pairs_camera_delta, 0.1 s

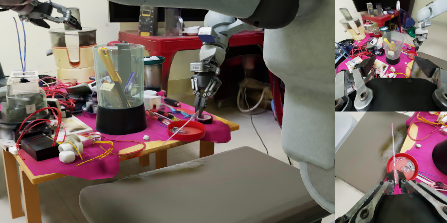R 89 7 1130, -24 95 -19, -87 -13 48, 9. L -251 -204 948, 42 22 88, 88 14 -45, 101. Camera 398, 0 -96 -29

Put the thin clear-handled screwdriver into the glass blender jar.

R: position x=+3 y=-35 z=-1 rotation rx=+0.3 ry=-0.1 rz=+0.5 grip=-9 | L: position x=+0 y=+0 z=+0 grip=-1
